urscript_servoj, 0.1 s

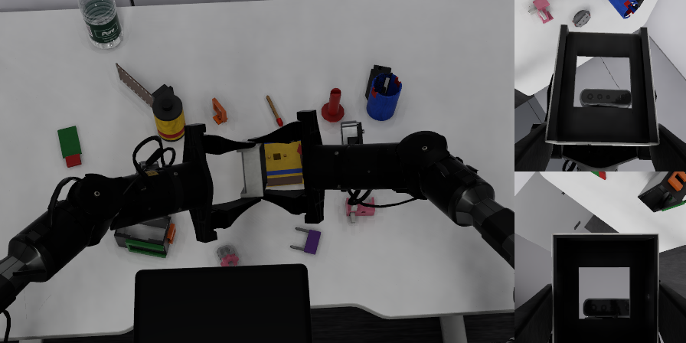R joints 26 85 -50 83 46 32, 268 -12 232, 26 87 -41, -80 -5 -60, 65. L joints -37 73 -47 -75 26 -52, 246 9 261, 38 -81 -44, 81 6 59, 65. Camera -193 17 1144, 45 -2 -89, -5 -100 0
servoj([0.4520, 1.4806, -0.8689, 1.4483, 0.8017, 0.5558]) # right
rq_move(88) # right
servoj([-0.6407, 1.2760, -0.8136, -1.3176, 0.4490, -0.9129]) # left
rq_move(88) # left

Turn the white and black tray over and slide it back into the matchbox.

servoj([0.4514, 1.4814, -0.8710, 1.4440, 0.8038, 0.5606]) # right
rq_move(118) # right
servoj([-0.6408, 1.2760, -0.8136, -1.3176, 0.4490, -0.9157]) # left
rq_move(112) # left
